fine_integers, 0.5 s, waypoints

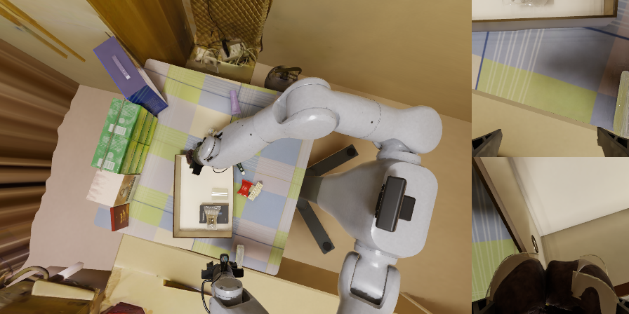R 563 17 164, 44 16 -88, 0 98 18, 50. L 349 369 192, 18 0 -98, -95 -25 -17, 53. Camera 384 30 1134, 2 -6 -100, -96 -28 0
56291,1718,16446,594,26745,2418,5036,34943,36935,19212,-23991,18498,-2171,5259

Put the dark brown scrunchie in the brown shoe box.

54865,15739,11943,-2794,25392,3903,997,34960,36921,19218,-23976,18490,-2159,5347
